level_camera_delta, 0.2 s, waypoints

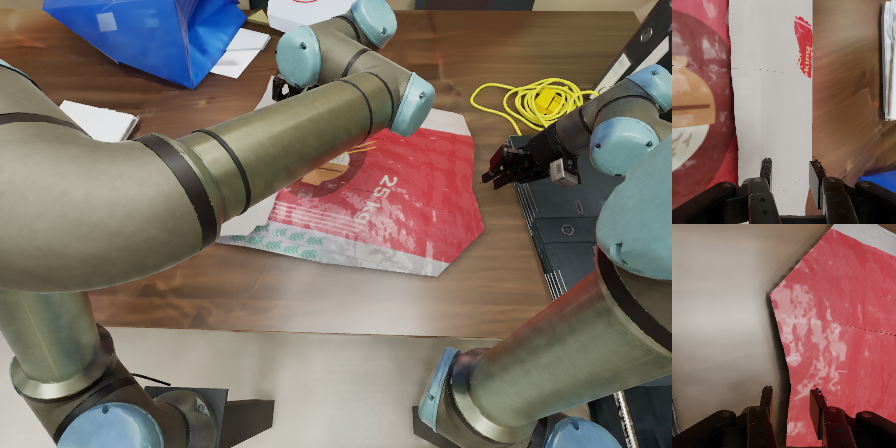R 340 680 431, -47 88 4, -88 -47 7, 33. L -120 605 559, -57 81 15, -79 -58 20, 34. Camera 750, -1 90 43, 100 2 0

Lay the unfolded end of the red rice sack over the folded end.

R500500500500500500499 L498499500500500500499
